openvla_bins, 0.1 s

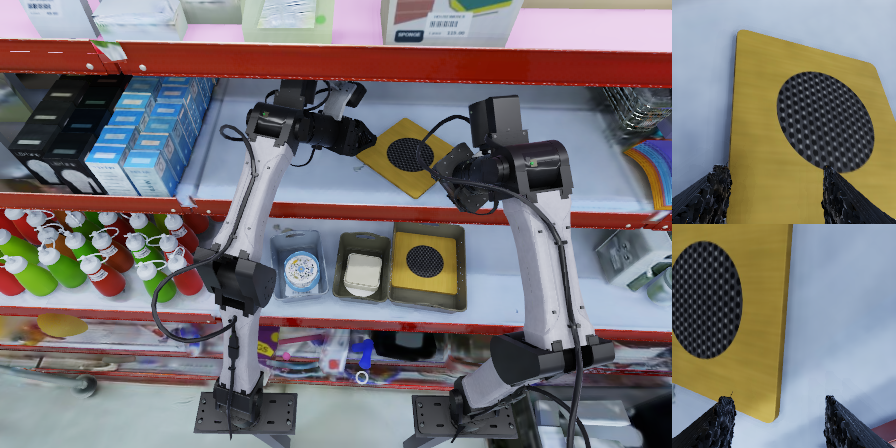R 201 -76 721, -16 -2 99, 64 76 12, 46. L 57 -174 786, 77 -1 63, 59 39 -71, 46. Camera 930, 0 -56 -83

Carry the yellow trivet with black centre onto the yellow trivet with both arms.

128 128 128 128 128 128 121 128 128 128 128 128 128 122
